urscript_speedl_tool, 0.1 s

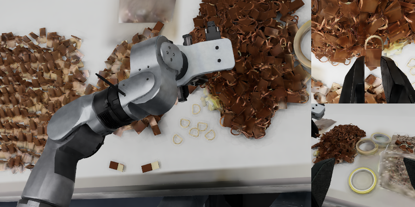R 68 518 2, -28 27 92, 96 6 28, 82. L -196 627 179, 11 99 11, 13 10 -99, 16. Camera 707, -42 89 19, 91 42 0

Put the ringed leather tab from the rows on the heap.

speedl(in_tool([0.000, 0.000, 0.000, 0.00, 0.00, 0.00]), a=5) # right
rq_move(0) # right
speedl(in_tool([0.095, -0.014, 0.080, 0.03, 0.00, 0.02]), a=5) # left
rq_move(255) # left
